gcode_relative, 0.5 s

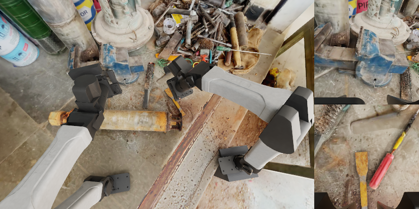R 340 -77 70, 29 11 -95, 31 -95 -2, 38. L 404 238 168, 90 0 -43, 5 -99 10, 74. Camera 98 70 663, 35 -5 -94, -14 -99 0

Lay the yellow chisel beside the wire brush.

T1 G91 G1 X-9.2 Y2.2 Z-2.3 A-0.4 B0.6 C1.1 S37.9
T2 G91 G1 X0.0 Y0.0 Z0.0 A0.0 B0.0 C0.0 S73.6
